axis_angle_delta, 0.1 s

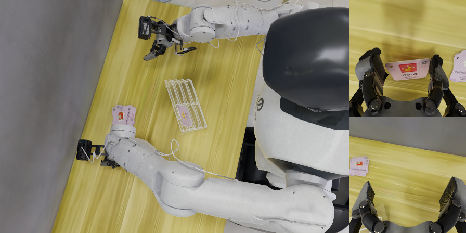R 506 -237 178, 78 15 -61, 17 -99 -3, 120. L 563 144 37, 31 5 -95, 14 -99 0, 78. Camera 294 298 1467, 4 -22 -97, -98 -19 0

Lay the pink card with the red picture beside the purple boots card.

right position: 0.0 0.0 0.0; rotation: 0.38 0.16 0.91 0.1
left position: 0.4 0.2 -0.8; rotation: 0.79 0.57 -0.20 0.2; gripper: 9.3
